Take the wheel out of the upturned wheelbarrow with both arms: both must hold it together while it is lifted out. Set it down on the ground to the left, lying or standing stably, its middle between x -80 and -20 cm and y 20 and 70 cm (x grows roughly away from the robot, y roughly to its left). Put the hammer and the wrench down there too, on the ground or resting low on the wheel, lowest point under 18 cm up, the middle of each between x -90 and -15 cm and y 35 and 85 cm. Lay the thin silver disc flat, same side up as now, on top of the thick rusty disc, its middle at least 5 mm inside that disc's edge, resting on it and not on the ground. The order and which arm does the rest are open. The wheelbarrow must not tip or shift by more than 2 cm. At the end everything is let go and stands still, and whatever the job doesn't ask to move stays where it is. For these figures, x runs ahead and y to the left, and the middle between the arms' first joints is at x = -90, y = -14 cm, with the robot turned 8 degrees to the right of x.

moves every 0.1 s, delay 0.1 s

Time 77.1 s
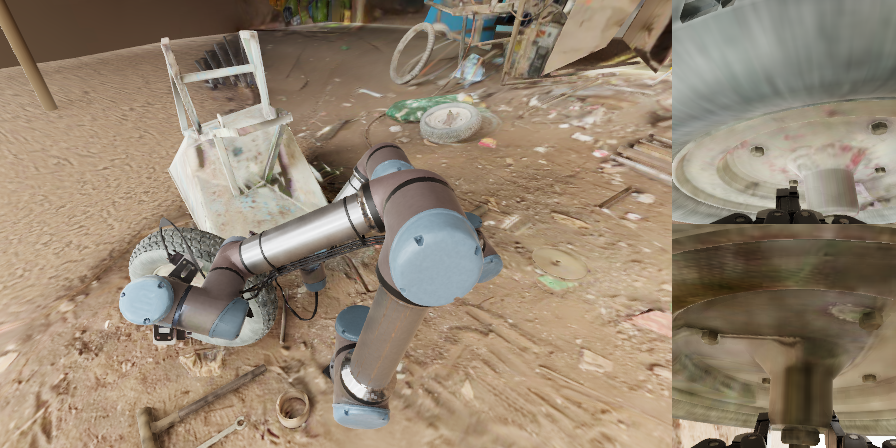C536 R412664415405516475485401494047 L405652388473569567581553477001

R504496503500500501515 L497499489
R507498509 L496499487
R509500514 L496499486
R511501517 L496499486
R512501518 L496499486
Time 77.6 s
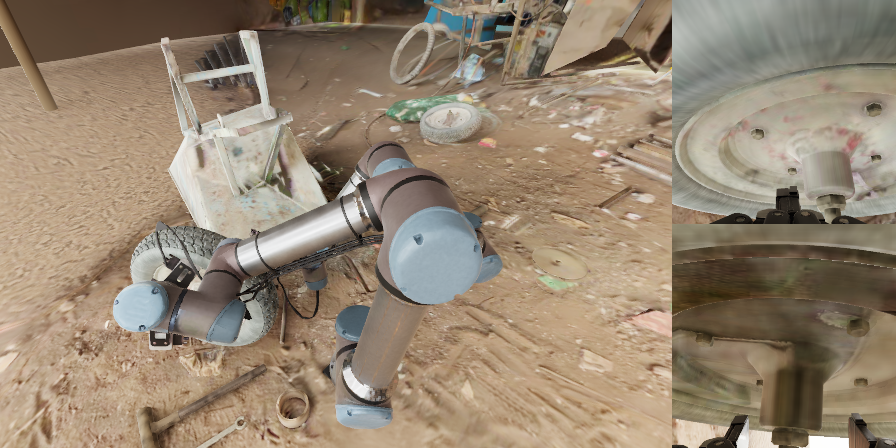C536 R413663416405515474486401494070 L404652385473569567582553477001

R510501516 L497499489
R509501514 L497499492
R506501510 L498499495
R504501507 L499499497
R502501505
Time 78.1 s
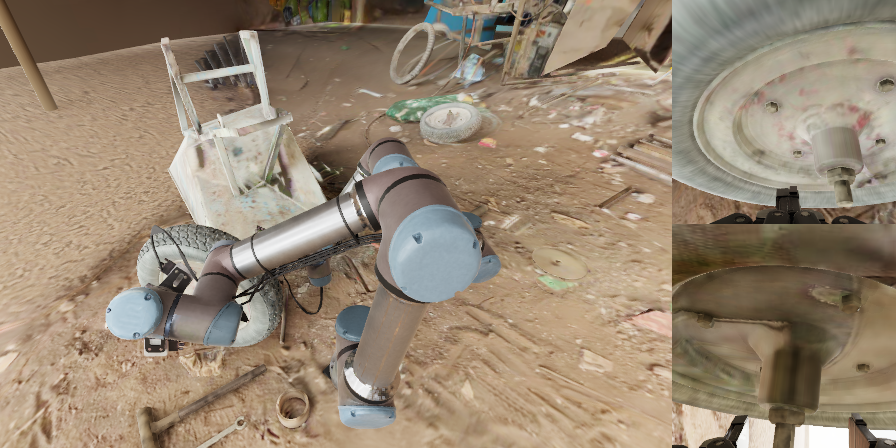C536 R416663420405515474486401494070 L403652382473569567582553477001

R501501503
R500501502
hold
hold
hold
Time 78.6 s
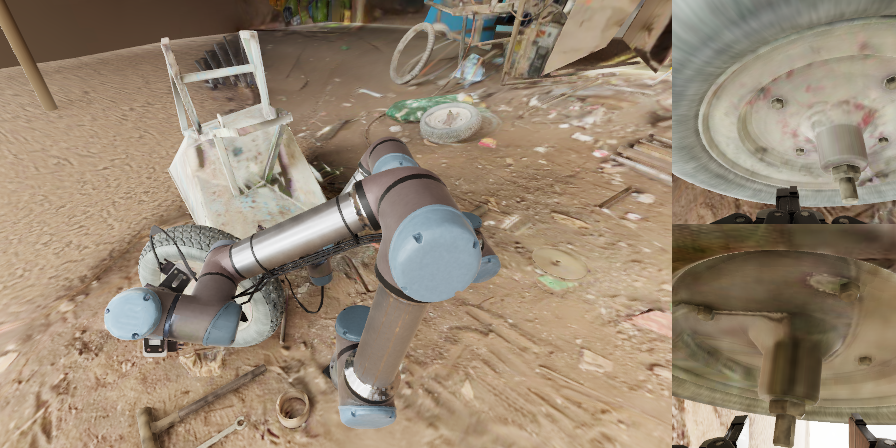C536 R417663421405515474486401494070 L403652382473569567582553477001

hold
hold
hold
hold
hold
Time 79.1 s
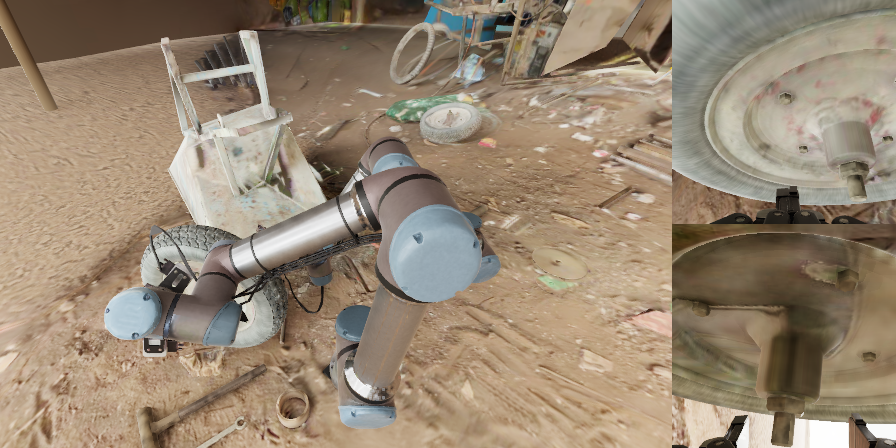C536 R417663421405515474486401494070 L403651382473570567581553477001

hold
hold
hold
hold
hold
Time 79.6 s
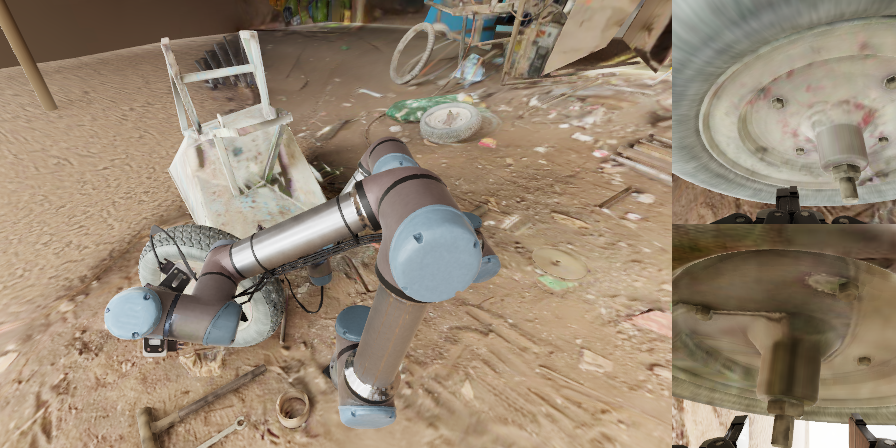C536 R416663421405515474486401494070 L403651382473570567581553477001

hold
hold
hold
hold
hold
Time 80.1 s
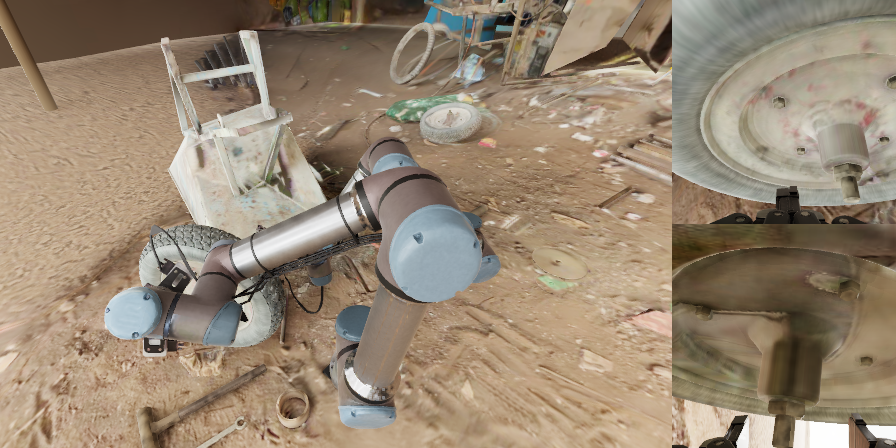C536 R416663421405515474486401494070 L403651382473570567581553477001

hold
hold
hold
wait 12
R506499503 L501496495500500500514
R511498505 L503492491500500500512
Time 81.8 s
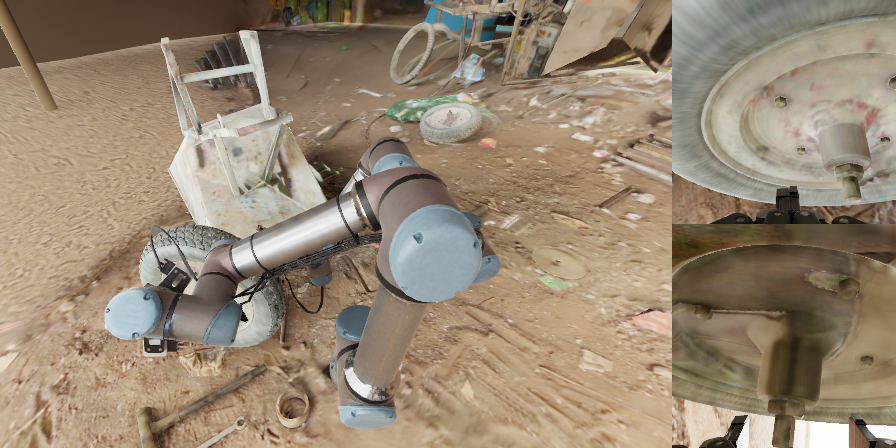C536 R417663421405515474486401494070 L403651382473570567581553477001

R522496509500500500507 L505484482500500500538
R531493512500500500507 L507476475501500500538
R538492514500500500512 L509471470501500500540
R543491515500500500512 L510468467500500501540
R541491514500500500511 L510469468500500501540
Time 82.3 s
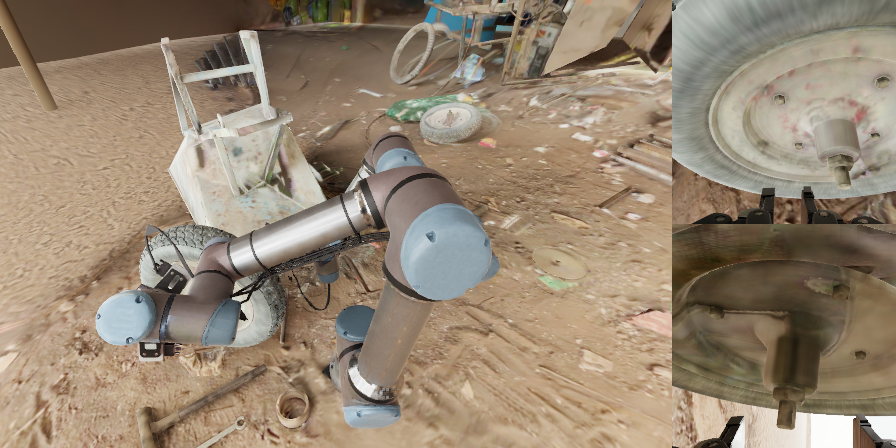C536 R422663423405516474485401494075 L404648377474570567582553477020

R538492514500500500509 L509471471500500501540
R532493511500500500507 L508475476500500501540
R526494510500500501505 L507479480500500500538
R518496507 L505485486500500500531
R511497504 L503490491500500500521
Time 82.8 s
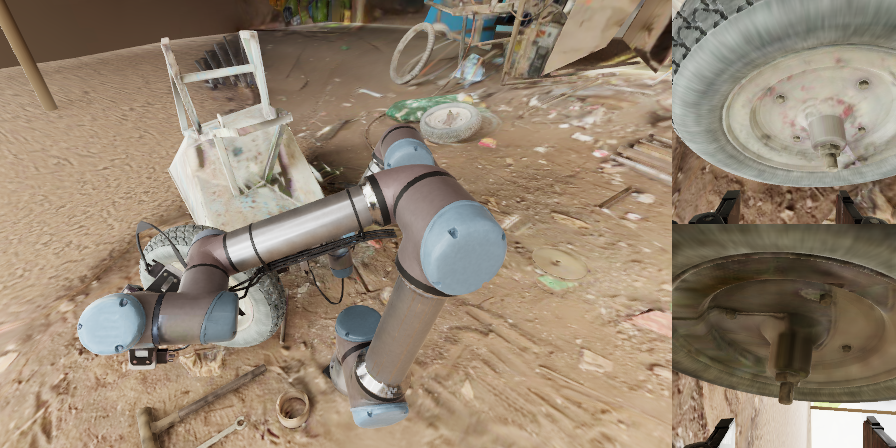C536 R434661427405516474485401494087 L407640368473569567582553477073

R506497502 L501494495500500500509
R503498501 L501496498
R501498501 L500497499
R501498501 L500498500
L500498500
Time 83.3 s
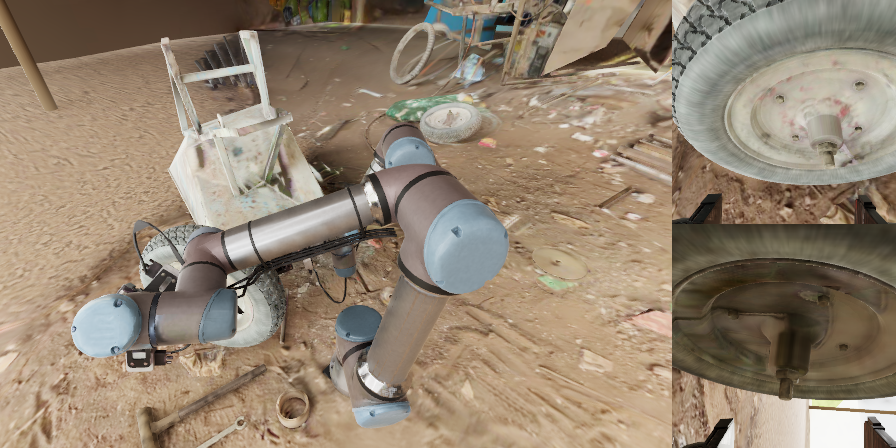C536 R436660428405515474486401494087 L408638367474569567582553477087

hold
hold
hold
hold
hold
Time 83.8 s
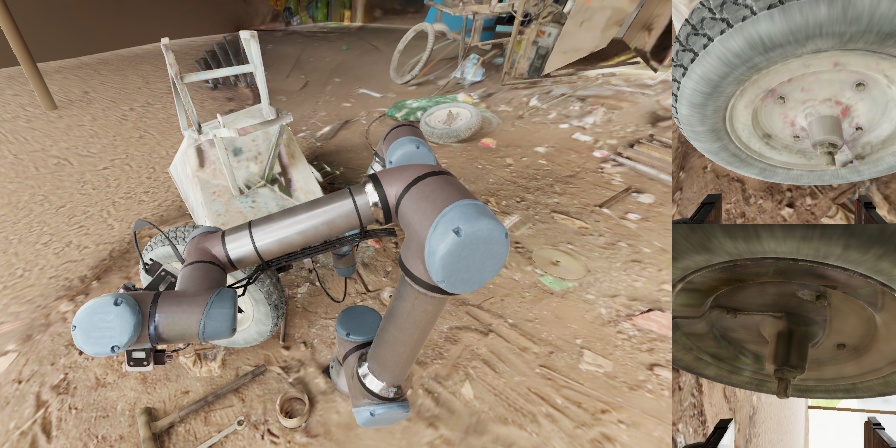C536 R436660428405515474486401494087 L408638367473569567582553477087

hold
hold
hold
hold
hold
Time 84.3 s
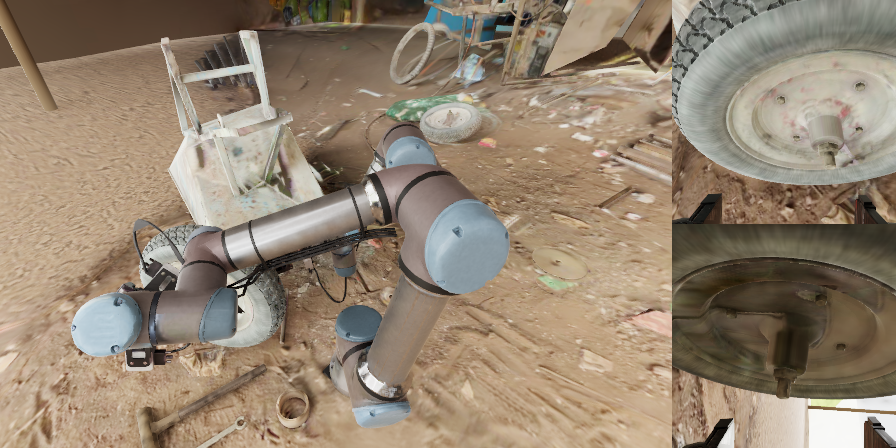C536 R436660428405515474486401494087 L408638367473569567582553477087

hold
hold
hold
hold
hold
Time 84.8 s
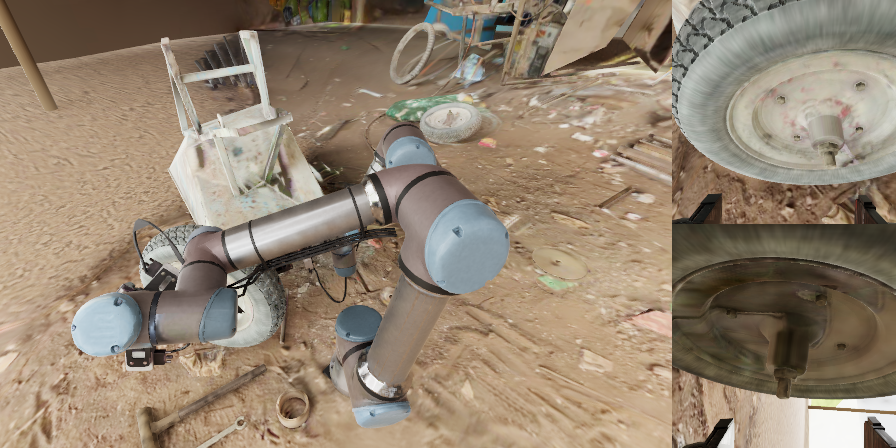C536 R436660428405515474486401494087 L408637367473569567582553477087

done
